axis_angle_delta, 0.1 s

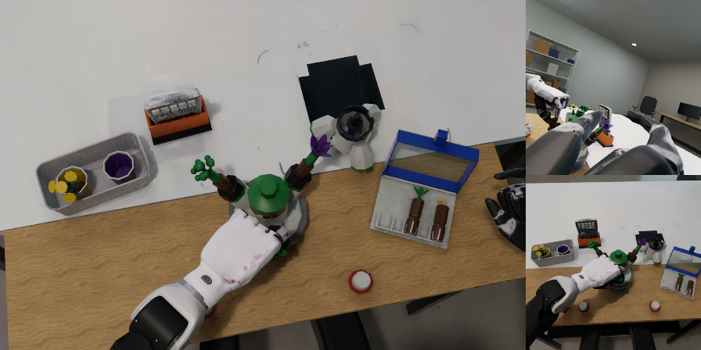R 389 -285 251, 41 85 33, 81 -51 28, 29, tips 1 94 168, 0 142 179, -12 94 122, -29 102 125, -46 105 121. L 383 12 132, 23 -41 -88, 50 -73 47, 20, tips -2 108 157, -3 154 161, 11 110 106, 31 106 108, 49 108 108. Camera 181 63 1005, 34 -5 -94, -15 -99 0

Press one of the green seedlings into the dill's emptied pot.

right rotation: 0.42 0.17 0.89 0.1; gripper: 3.4; thumb: 0.0 0.0 0.0; index: 0.0 0.0 0.0
left position: 0.3 0.3 -0.5; rotation: 0.58 0.68 0.44 1.4; gripper: 0.0; thumb: 0.0 0.0 0.0; index: 0.0 0.0 0.0; ring: 0.0 0.0 0.0
